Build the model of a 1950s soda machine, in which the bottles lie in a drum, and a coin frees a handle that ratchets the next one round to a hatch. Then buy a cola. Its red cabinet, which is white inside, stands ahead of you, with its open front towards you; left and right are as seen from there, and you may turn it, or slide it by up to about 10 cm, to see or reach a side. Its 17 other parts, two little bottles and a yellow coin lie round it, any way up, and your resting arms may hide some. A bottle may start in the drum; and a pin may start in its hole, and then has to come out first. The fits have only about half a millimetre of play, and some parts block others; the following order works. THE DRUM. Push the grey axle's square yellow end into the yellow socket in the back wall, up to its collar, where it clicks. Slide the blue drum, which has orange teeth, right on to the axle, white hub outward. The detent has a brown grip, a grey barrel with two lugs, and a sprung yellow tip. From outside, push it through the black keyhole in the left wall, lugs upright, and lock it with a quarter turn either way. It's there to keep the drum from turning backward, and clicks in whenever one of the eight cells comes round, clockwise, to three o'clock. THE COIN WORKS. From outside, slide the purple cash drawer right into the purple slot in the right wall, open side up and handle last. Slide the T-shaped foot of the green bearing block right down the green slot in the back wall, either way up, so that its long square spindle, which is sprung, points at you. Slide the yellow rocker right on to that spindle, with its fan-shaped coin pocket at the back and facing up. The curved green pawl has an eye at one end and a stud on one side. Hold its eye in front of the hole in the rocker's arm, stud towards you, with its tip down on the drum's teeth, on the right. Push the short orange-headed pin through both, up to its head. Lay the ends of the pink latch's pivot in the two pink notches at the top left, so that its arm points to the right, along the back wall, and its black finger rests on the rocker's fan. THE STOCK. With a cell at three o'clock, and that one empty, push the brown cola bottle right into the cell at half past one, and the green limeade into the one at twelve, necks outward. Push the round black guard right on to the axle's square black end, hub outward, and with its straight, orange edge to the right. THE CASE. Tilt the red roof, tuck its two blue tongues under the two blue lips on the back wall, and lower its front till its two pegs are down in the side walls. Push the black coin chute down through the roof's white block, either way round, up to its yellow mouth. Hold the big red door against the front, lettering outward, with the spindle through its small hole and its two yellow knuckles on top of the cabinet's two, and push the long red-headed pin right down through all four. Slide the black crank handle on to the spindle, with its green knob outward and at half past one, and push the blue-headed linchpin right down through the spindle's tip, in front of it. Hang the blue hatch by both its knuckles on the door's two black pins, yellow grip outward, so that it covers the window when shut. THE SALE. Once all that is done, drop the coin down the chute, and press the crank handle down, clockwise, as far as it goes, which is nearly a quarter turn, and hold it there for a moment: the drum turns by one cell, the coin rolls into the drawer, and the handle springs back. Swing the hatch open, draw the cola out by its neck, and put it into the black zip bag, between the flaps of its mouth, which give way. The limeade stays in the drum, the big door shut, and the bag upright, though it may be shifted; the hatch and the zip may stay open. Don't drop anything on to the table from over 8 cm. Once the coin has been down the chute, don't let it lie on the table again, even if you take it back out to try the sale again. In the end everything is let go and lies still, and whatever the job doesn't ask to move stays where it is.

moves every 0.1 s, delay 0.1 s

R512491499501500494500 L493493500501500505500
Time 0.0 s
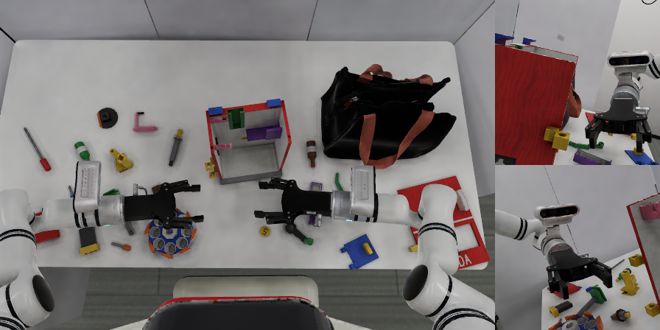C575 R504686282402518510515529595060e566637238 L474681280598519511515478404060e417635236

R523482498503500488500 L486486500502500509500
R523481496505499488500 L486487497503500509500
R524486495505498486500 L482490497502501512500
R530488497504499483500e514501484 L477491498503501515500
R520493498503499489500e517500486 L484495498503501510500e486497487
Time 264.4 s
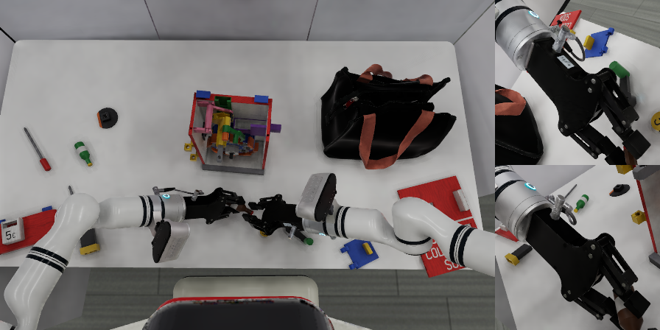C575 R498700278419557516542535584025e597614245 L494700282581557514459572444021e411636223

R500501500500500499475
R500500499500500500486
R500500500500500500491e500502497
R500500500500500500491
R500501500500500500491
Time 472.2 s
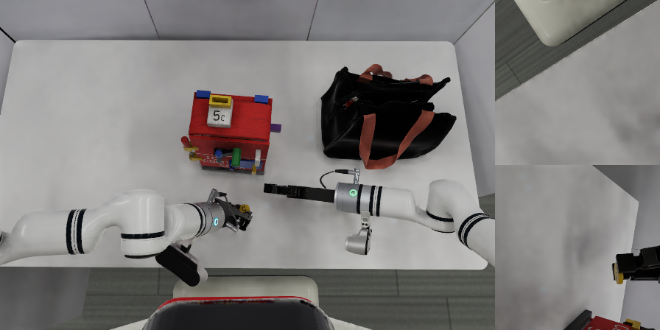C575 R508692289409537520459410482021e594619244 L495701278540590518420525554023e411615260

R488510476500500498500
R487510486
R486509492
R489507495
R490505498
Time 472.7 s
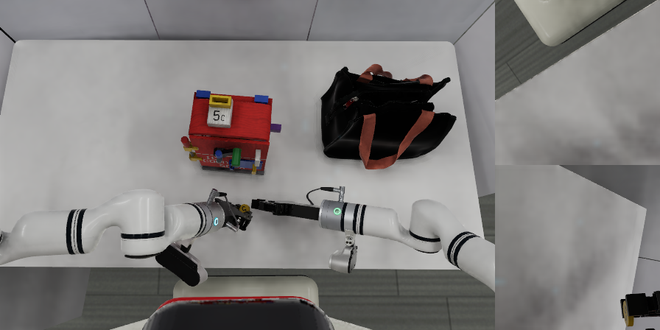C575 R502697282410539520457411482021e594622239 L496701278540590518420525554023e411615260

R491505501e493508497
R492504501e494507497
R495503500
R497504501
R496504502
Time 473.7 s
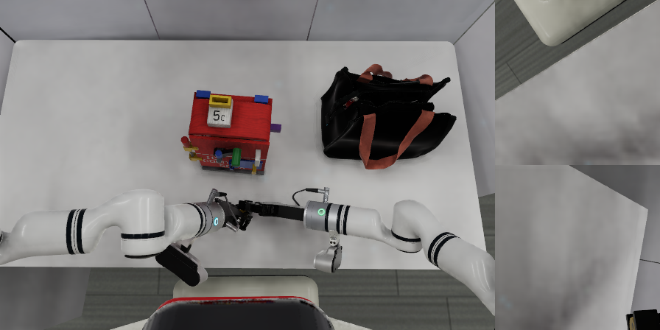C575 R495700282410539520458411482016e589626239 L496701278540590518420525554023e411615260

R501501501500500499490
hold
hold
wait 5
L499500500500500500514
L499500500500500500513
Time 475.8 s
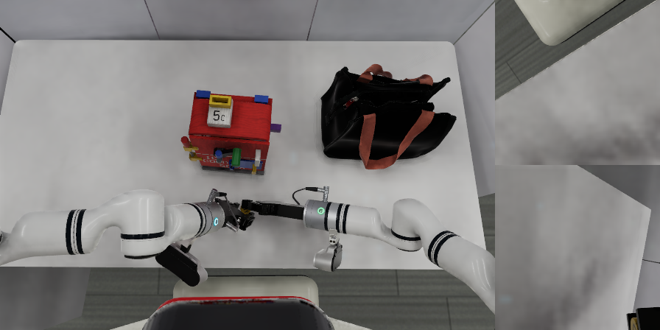C575 R496700282411540520457412482004e590625240 L495700278540590518420525555034e410614259

R500500501 L485469499
R497477501507496498497 L482465505500496496500
R495455502513493496497 L479458510501493492500
R496444505516491495497 L475456515501490490500e458476475
R500448507517492493497 L475458516500489489500e460473470
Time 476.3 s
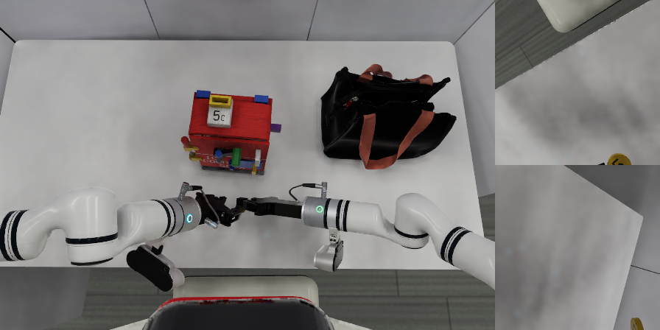C575 R493688282410540518456415469005e596618241 L488681279547585522419532550034e397604256

R498450508517491494497e518465511 L474458519499489488500
R497452509516491494497e513466512 L472458522499489487500
R497456512517491494497 L471462527499488486500
R496458512517490495497 L471466529498488486500
R497467514515491495497 L474474531498489487500
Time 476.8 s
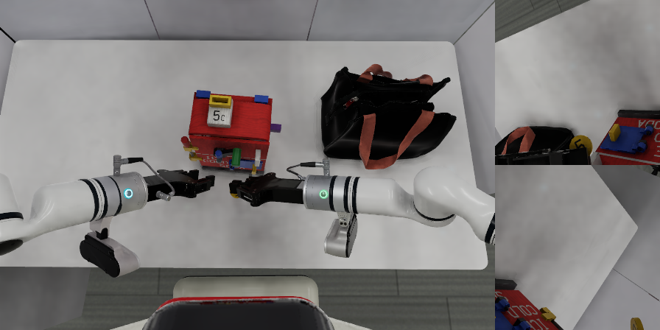C575 R490663286411543515457432441005e603601248 L477660290562572531422551536034e381587241

R497472515514493496497 L478480531498490487500e492497479
R498478513511494497497 L483485525497491489500
R497482514511494497497 L485490524495492488500
R497483516511493497497 L485493527497494488500
R497484516511494497497 L487494527497493487500
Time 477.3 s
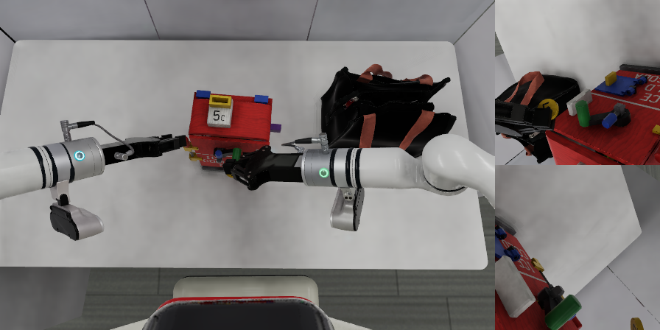C575 R489651292412545513462449423005e602590255 L466651305570560539429565526034e378587232

R497487517511494497497 L489496526496494488500
R497489518511493497497 L488498530497495488500
R497489520511494497497 L488498532498495487500
R497493511506496499497 L497497519498497491500
R497495513507495499497e493504506 L497498519498498492500
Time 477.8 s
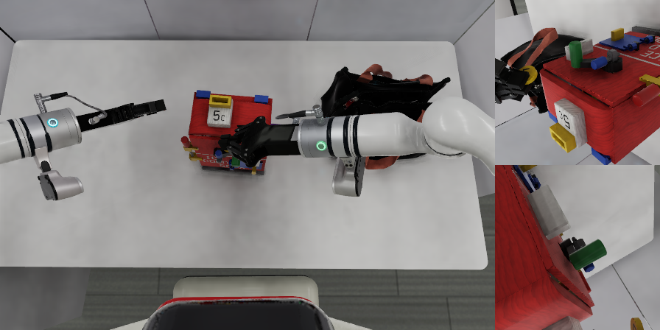C575 R487645300413547512469466411005e598585260 L458651319576549544440578517034e382601233

R497496518509494498497 L492499528499498490500
R496494522510494498497 L490501532499496489500
R495496521510493498497 L495500530498497489500
R495497521509494498497 L495500529498498490500
R496498518508495498497 L496498527499498491500
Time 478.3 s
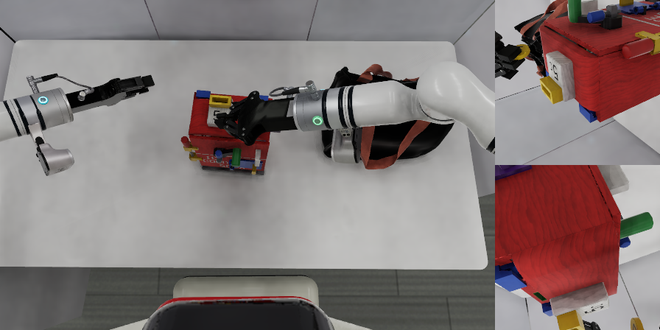C575 R486643309413548510478481404005e593587264 L451654333579539547451586511034e389608242

R496498513507495498497 L499497521500499492500
R498499508503497499497 L502496512500500495500
R498499509503498500497e493507504 L506494505500500497500
R498499511505497499497 L504494502
R498500511505497499497 L500497502
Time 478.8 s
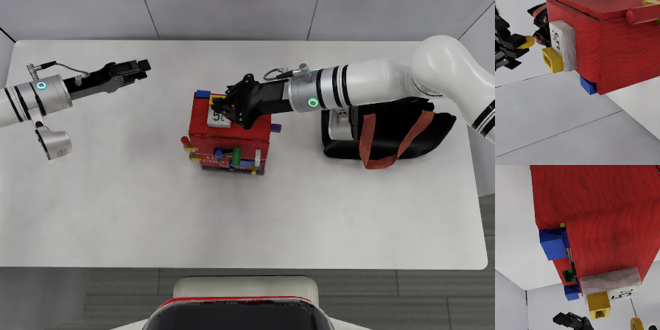C575 R484642315414549509484491402005e588588268 L450654339581534547457590509034e397609252

R498500509504497499497 L499497502
R498500508503498500497 L500497502
R498499507503498500497 L501497501
R498500506
R499499506502498499497
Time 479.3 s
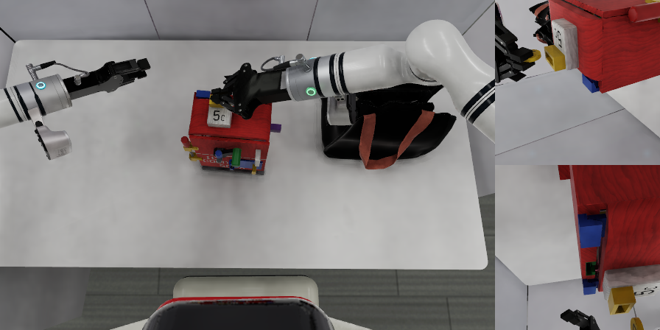C575 R484642319414550509488497401005e585589270 L450654340581533548458590509034e397610252

R499500506503498499497
R499499504
hold
hold
hold
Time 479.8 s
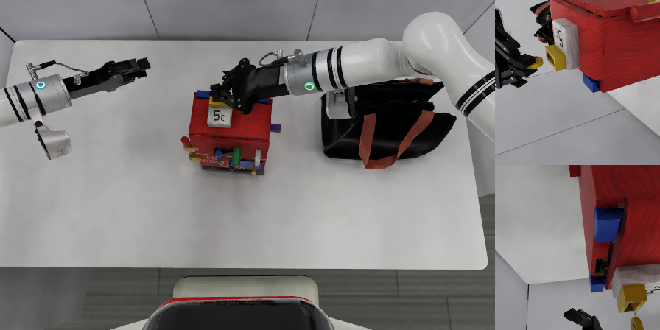C575 R483642321414550508490500401005e583589271 L450653340581533548458590509034e397610252

R499502501
R499504500
R500505500
R500505500
R501505501
R501505501
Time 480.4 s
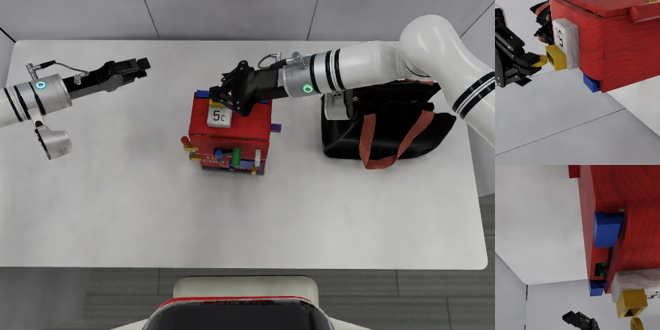C575 R483644321414550508491500400005e582590271 L450653340581533548458590509034e397610252

R501505501
R500504501
R500503501
R501503501
R501503501
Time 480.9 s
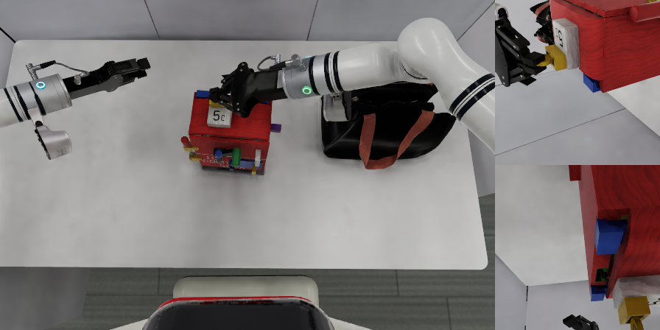C575 R483645321414550508490500400005e582591271 L450653340581533548458590509034e397610252

R501502501
hold
hold
R501501500500500499515
R501501500500500499515
R500500500500500500512
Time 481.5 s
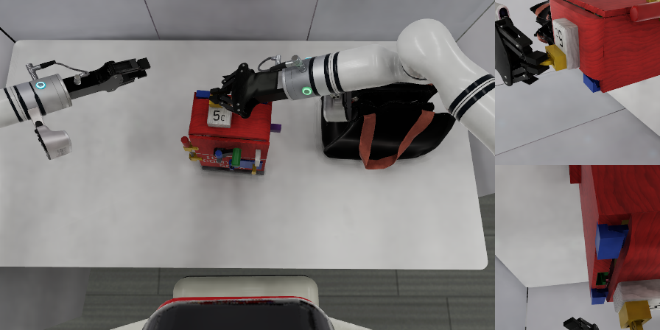C575 R483646321414550508490500400006e582592271 L450653340581533548458590509034e397610252

hold
hold
hold
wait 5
R505497497 L504502486501500505500
R511494494502500501500 L508505472502499509500
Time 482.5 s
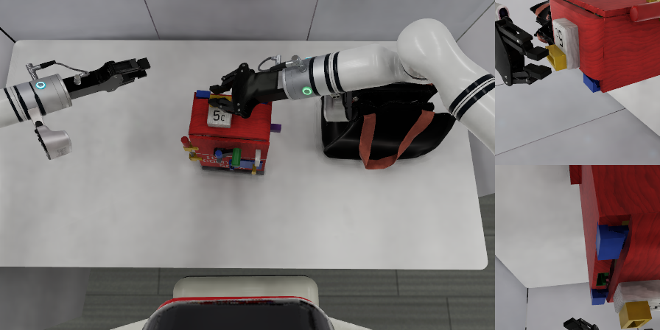C575 R483646321414550508491500400018e582591270 L451653339581533548458590510034e395609250

R515493494 L503512462501499513500
R511496497 L496512477500498509500
R507500492506500501500 L499510479501499509494
R506502484511499502500 L504512472501499512494
R508505480511499501500 L506512466501500513500
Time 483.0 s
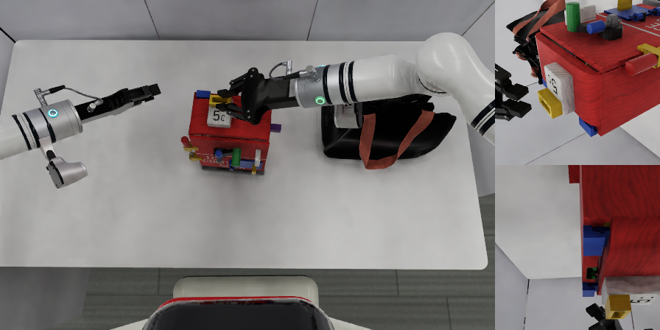C575 R487644316413548511491507401018e589592266 L456655325575544550445583511031e385607234

R507506483511499501500 L502515469502499514500e486481479
R505507483513499501500 L504517469502500514500e487475488
R504508486511500501500 L504515474502501513500
R504508485513500502500e513522475 L504515478502501514494
R504509484517499502500e512529468 L506516479503501515494
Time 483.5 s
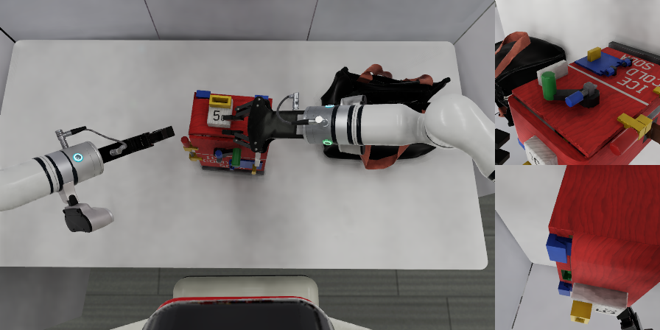C575 R489646308412543518493526404018e598597257 L460662310565557550431571510029e378596227

R504512481518499501505 L510514481506505517493e506537483
R504511484518500501505 L507525483505502519500e513564474
R504511485518501501505 L505535483503499520500e521566482
R503511486518501501500 L506533490503499518500e526558493
R503510486517501501500 L512531491502501515500
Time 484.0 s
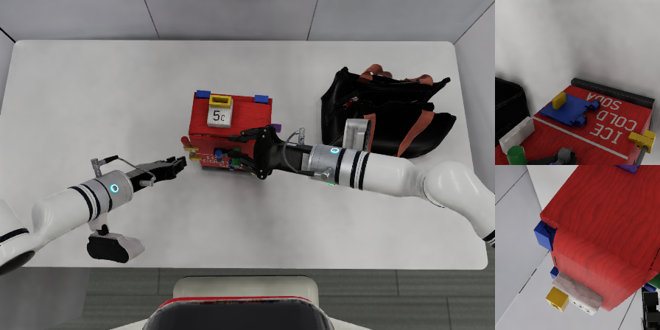C575 R491652299410532530495560420023e602612238 L465674299548572550414549514020e383607227

R503510488517502501500 L513531491500502514500
R502509488515502500500 L515531492500502513500
R501508490513502500500 L514532495500502513500
R501506493511501500500e480521469 L512527496499502511500
R502508493512502500500e474522466 L508511500500502505500
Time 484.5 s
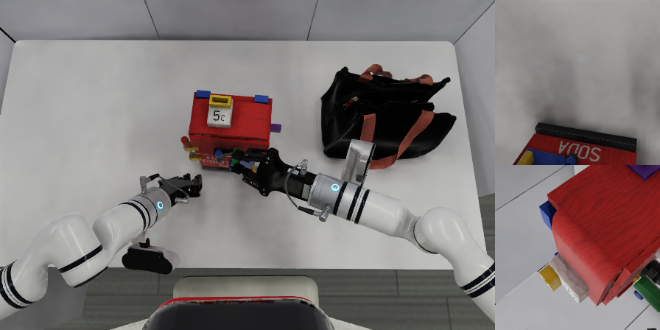C575 R493656294411522541494581442024e596626218 L470691294531582548405526516020e397625230

R503510493516503499500 L503501502
R503511492516503499500
R503510494516504499500 L499500502
R503510497517504499500 L499500502
R503510499516505498500
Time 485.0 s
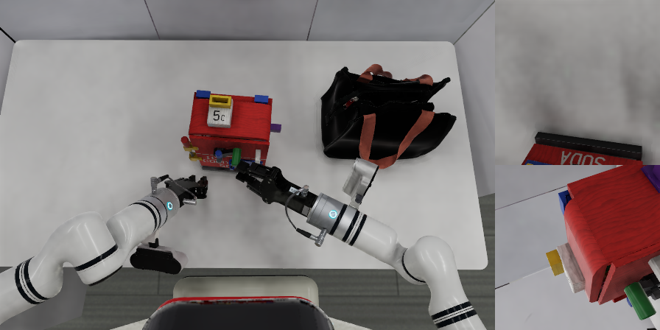C575 R495661291414511550496596472024e582635203 L472693294529583547404524517020e400627232

R500508504514505498500
R498507506513504499500
R495505510510503500500
R492504511506502500500
R491501510504501500500e499503512
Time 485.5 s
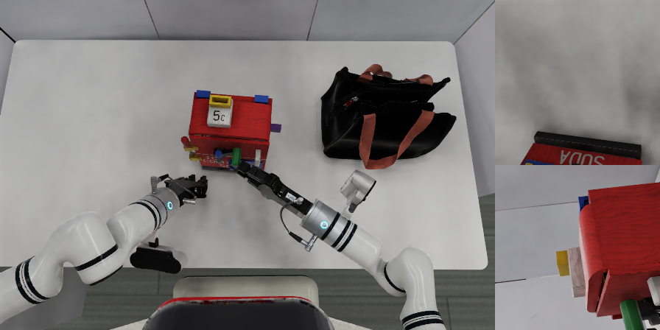C575 R495665295418502557499600496024e569639200 L472693295529583547404524517020e400627232

R494501508503501500500e504501511
R497503505
R497502504
R495501503
R494501503
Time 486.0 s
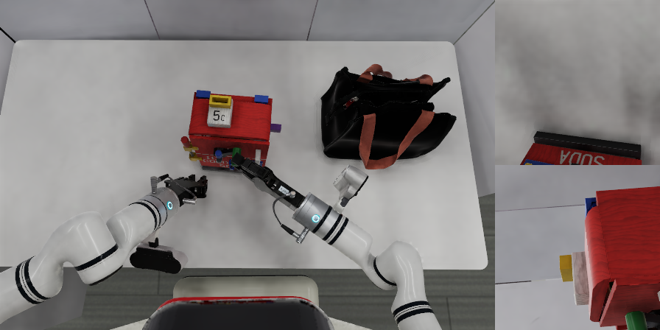C575 R492665298419500559499600499024e569640203 L472693295529583547404524517020e400627232

R494501503e507499507
R494501503e509499508
R498502502
R500502500
R500502499
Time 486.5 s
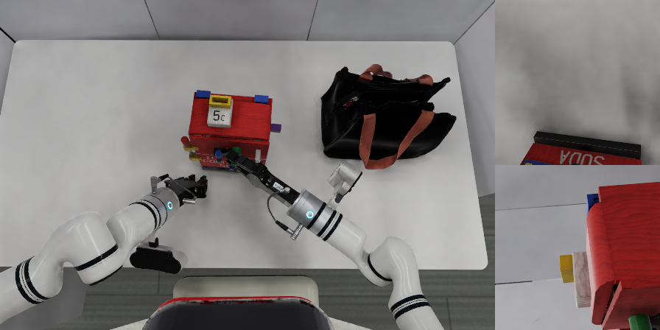C575 R490665299419499559499600499024e570640206 L472693295529583547404524517020e400627232

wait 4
R500503500
R500506500
R499505500
R501503500
R503504499e508498505
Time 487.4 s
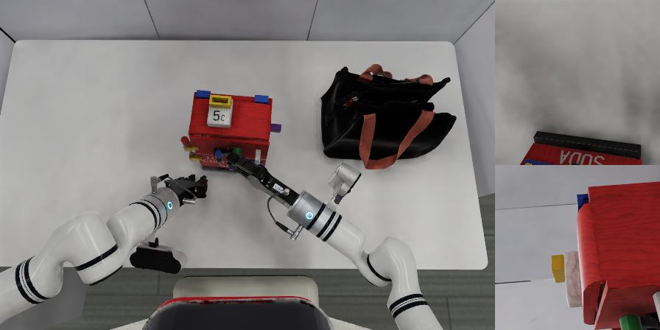C575 R490667299419500558499600499024e570640206 L472693295529583547404524517020e400627232

R505505499e510498505
R504505500
R504505500
R504506500
R505507499
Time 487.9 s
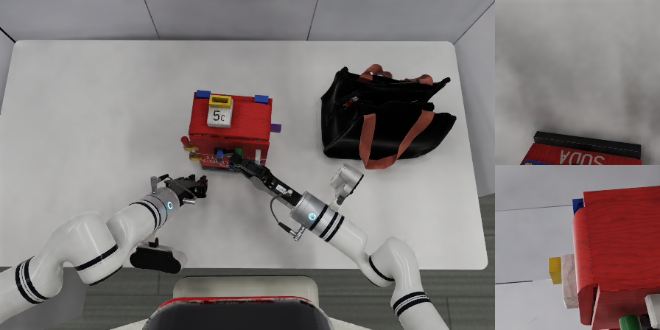C575 R492668299419499558499600500024e572639208 L472693295529583547404524517020e400627232

R503506500
R502506500e505499505
R503506500e506499506
R504508499
R503507499
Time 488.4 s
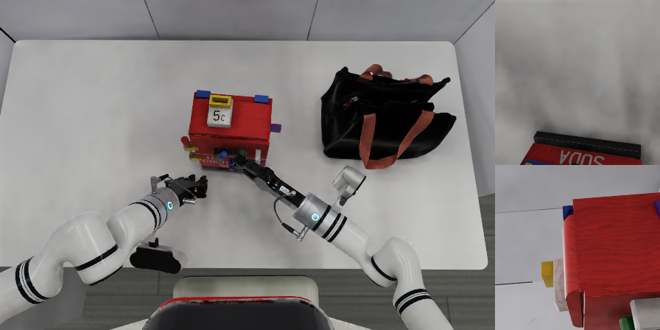C575 R494671299419499558499600500024e573639210 L472693295529583547404524517020e400627232

R502506499
R501506500
R501507500
R501506500
R501508500e503499507
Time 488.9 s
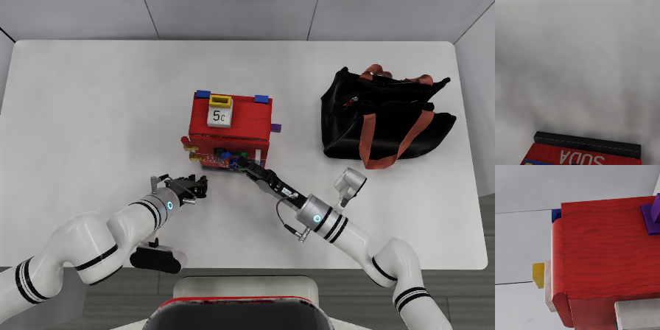C575 R495674299419499558499600500025e573640211 L472693295529583547404524517020e400627232

R501509500e503499508
R502511500
R501508500
R500506500
R499506500
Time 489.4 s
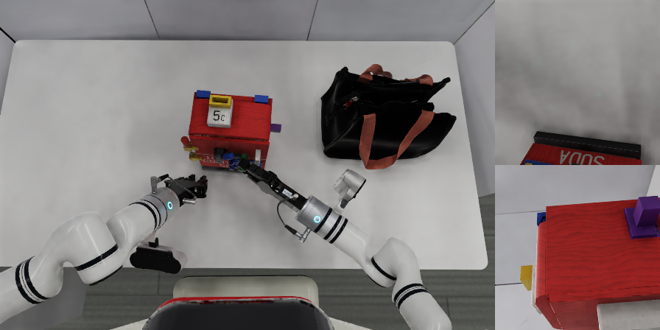C575 R495677299419500558499600499025e573640214 L472693295529583547404524517020e400627232

R499508500
R499506500
R498505500
R497506500e500500508
R497507500e500500509
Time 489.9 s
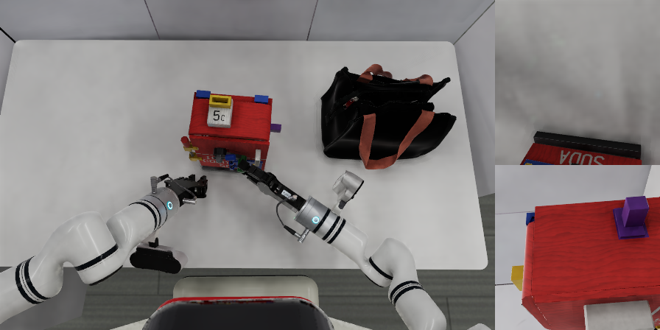C575 R495680299419499559499600500025e571640216 L472693295529583547404524517020e400627232

R498506500
R498506500
R496506500
R496506500
R496505500
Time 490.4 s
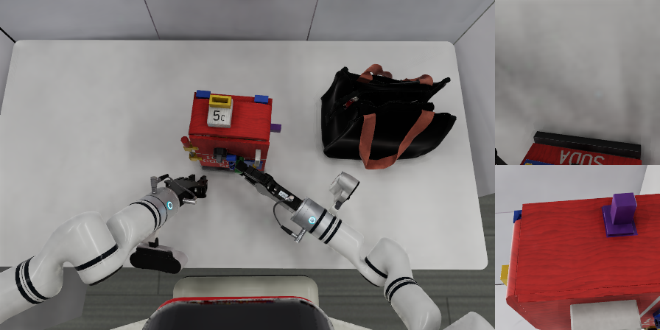C575 R494682299419500558499600499025e570640219 L472693295529583547404524517020e400627232

R496505500
R496504500
R497505500
R498506500
R499507499e500499508
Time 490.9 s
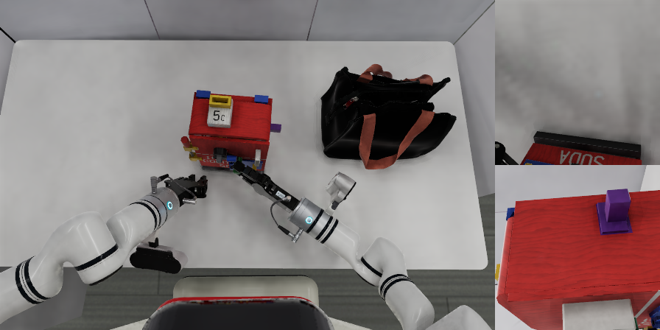C575 R493683299419499558498600500025e568641221 L472693295529583547404524517020e400627232

R500500500500500500500
R500500500
hold
hold
hold
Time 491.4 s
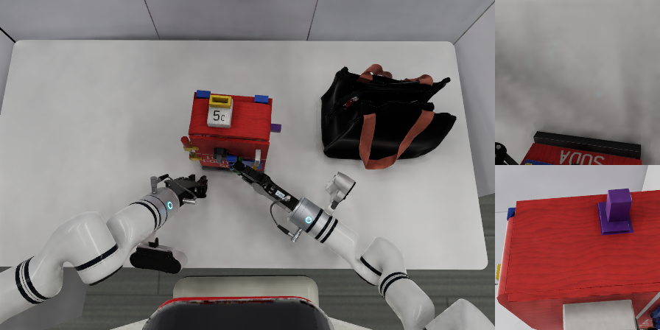C575 R492683299419498559498600501025e568640222 L472693295529583547404524517020e400627232

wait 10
R503495499
R507490498499500498500
R509484498
R509482499
R505480500
R501478501
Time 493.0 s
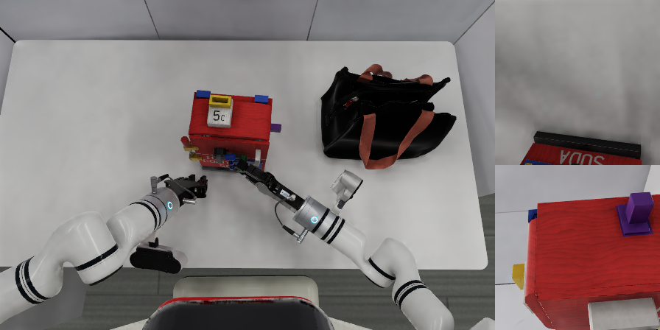C575 R494678299419501558500600499025e576639216 L472693295529583547404524517020e400627232

R496477501
R493478501
R490479501
R488480501
R493487501
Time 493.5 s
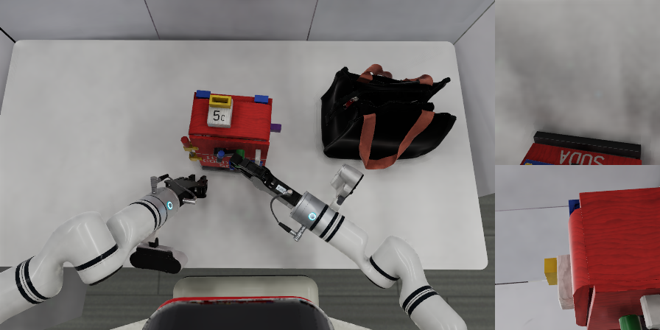C575 R491668299419501559501600499025e580637212 L472693295529583547404524517020e400627232

R498494500
R501498500
R500497500
R500497500
R500497500
R500497500
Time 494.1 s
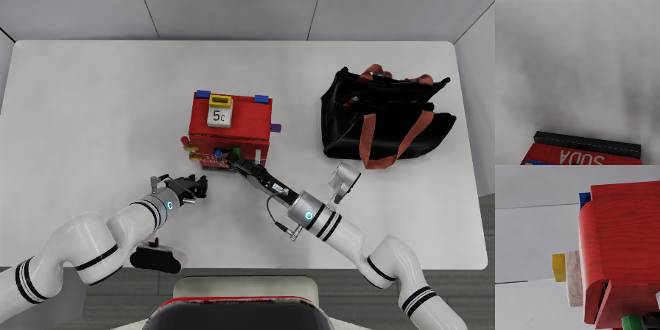C575 R490667299419501559501600499025e580637212 L472693295529583547404524517020e400627232

hold
hold
R505499497
R510499493
R512499491
R512499491
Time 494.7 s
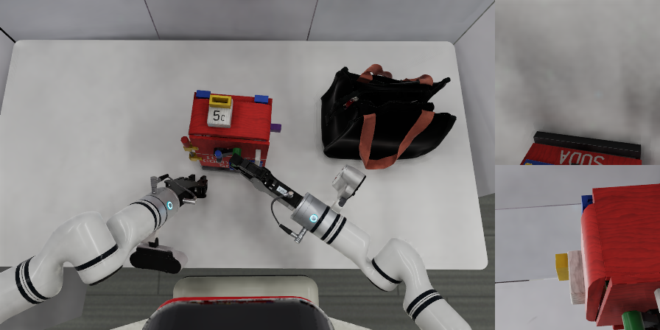C575 R492666297419501558500600499025e582636211 L472693295529583547404524517020e400627232

R513501496499500501500
R515502500498501501500
R514504504
R511504505498502500500
R509504504
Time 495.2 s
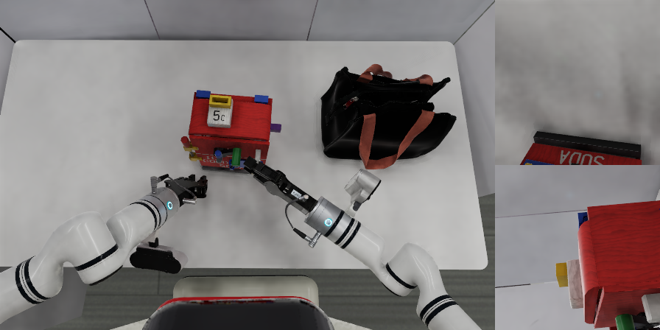C575 R499667297420501559499600497025e585634209 L472693295529583547404524517020e400627232

R509504503498502500500
R510504504
R510505504498502500500
R512506506498503499500 L513499501500499503500
R514507507498503499500 L527498501501498506500
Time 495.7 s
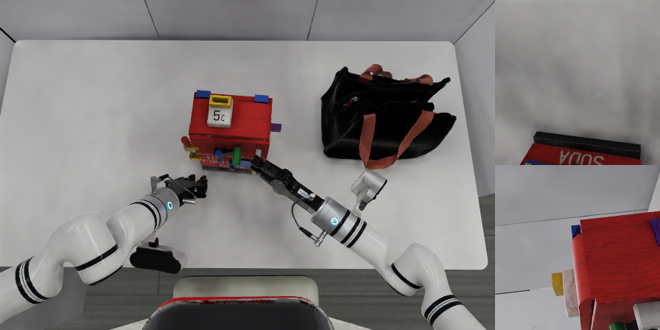C575 R502668297420502560499600495025e586634209 L471693295527584547404522516020e402627233

R515507508498503499500 L540494500501500506500
R515507508498503499500e498501497 L539494500501500506500
R510506505498502500500e497502497 L537495501501499506500
R509507503499502500500 L537496500501499506500
R512508502499503499495 L534496501501500506500
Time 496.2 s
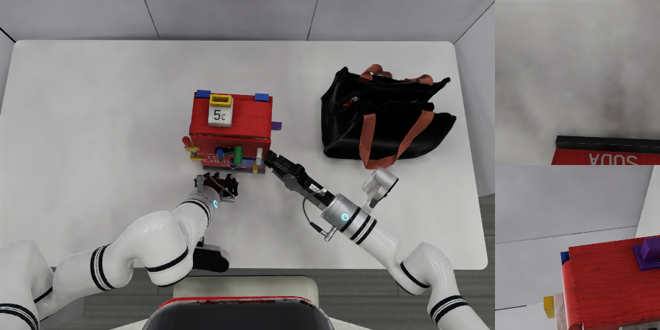C575 R508671300423505564499600492025e586633208 L487692295515586549401510513020e424633244

R516510502499503499495 L530497502500500505500e539492521
R522515496501503498493 L528499502500499504500e536488521
R526519491503503496495 L528499502501500505500
R519516482506502496500 L521505503500500503500
R510511477508500497500 L511510505e509489513
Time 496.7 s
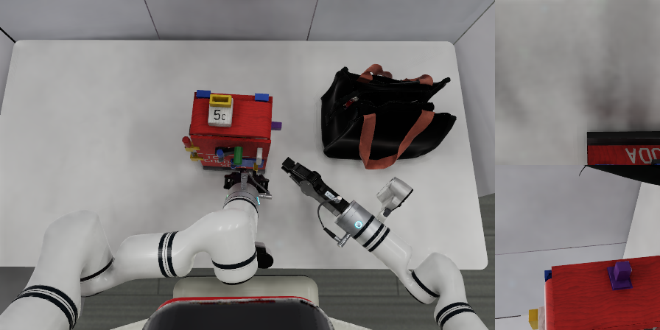C575 R518678298427506568504600495017e585634206 L499692297506586550401501511020e442630253

R504508478507499498500 L504512505e501490512
R503506483505500498500e489504494 L502509505
R502503490503500499500e492503495 L502505503
R498502491503500499500 L501503500
R497500492503499499500 L501501498e501487513
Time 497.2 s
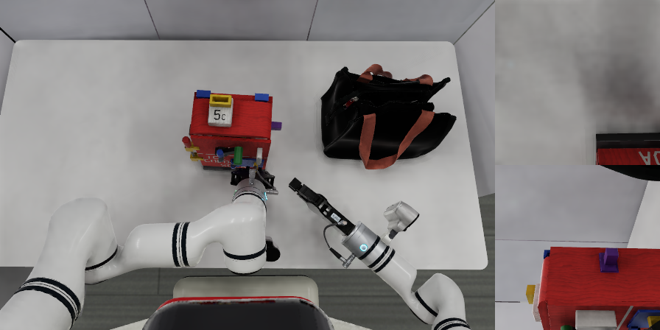C575 R521681290426502568508600506017e581635203 L501696300506586550401500511020e444626257

R496500491503499500500 L501501498e501484517
R497501493
R497500494502499500500
R498500494
R498501494502499499500 Le502485513
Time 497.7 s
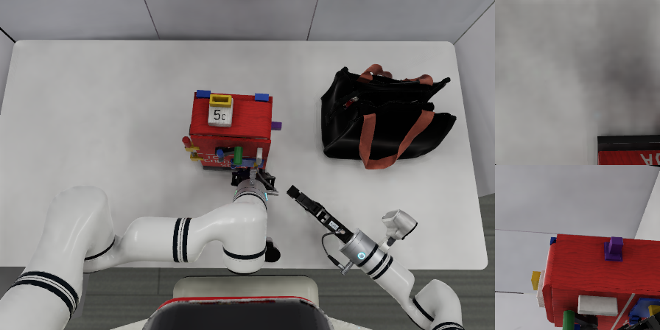C575 R520681286425500567509599510017e579636203 L502696299506587550401500511020e445623260

R497500494 Le503483515
R498500496 L499499501
R499500498
hold
hold
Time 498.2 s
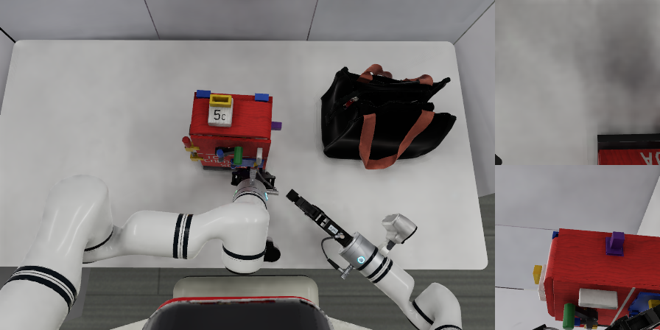C575 R519681285425499566510599512017e579636202 L502696300506586550401500511020e445620263

hold
hold
hold
L500500500500500500480
L500500500500500500480
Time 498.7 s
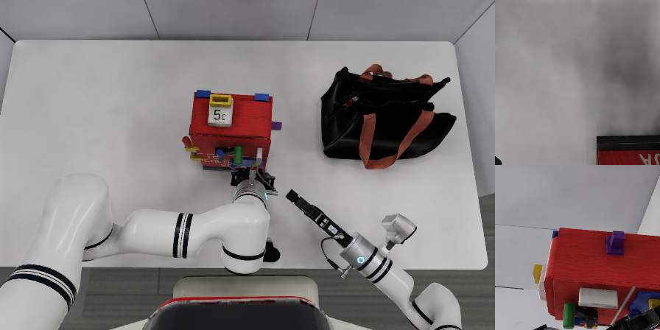C575 R519681284425499566510599512017e579636202 L502696299506587550401500511015e445619264

L499500500500500501491
L499500501500500501493
L499500501500500500493
L499500500500500500493
hold
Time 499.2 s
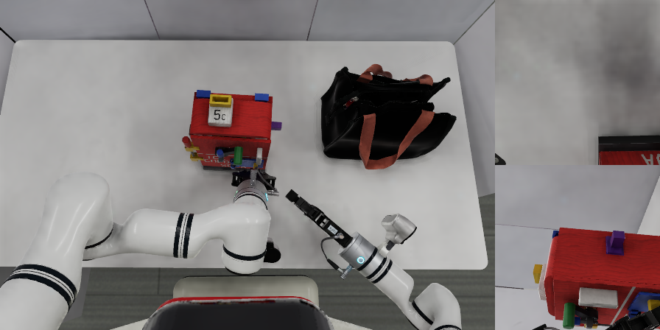C575 R519681284425499566510599512017e579636202 L502696299506587550401500512008e445619264

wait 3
L498500497500508500508
L497500493500517500500
L495500493500519500500
L495500493500518499500
L494500493499519499500
